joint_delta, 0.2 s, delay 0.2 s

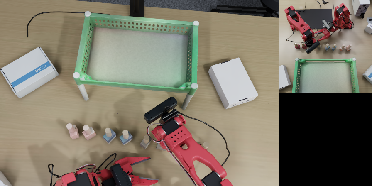R joints -38 12 -1 80 1, 175 -60 54, -1 -2 -100, -81 -59 2, 13. L joints 62 19 72 -71 -91, 111 -26 34, 46 -82 -33, 88 47 6, 53. Camera 4 7 831, 36 1 -93, 6 -100 2

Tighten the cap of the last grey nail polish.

R454355643494623487 L500500500500500501
